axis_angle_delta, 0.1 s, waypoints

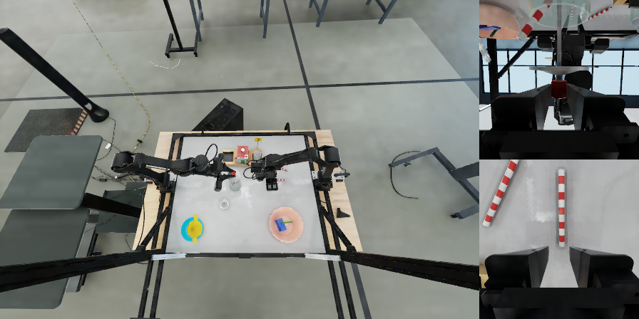R 38 -162 48, 4 -12 -99, -100 -1 -4, 25. L 5 51 208, -3 -94 -33, 100 -3 -1, 18. Camera -295 0 1026, 42 2 -91, 0 -100 -3

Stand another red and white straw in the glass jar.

right position: -0.1 -1.0 -0.3; rotation: -0.64 0.66 -0.40 3.4; gripper: 2.6
left position: 0.0 0.0 0.1; rotation: 0.66 0.69 0.30 0.7; gripper: 0.0
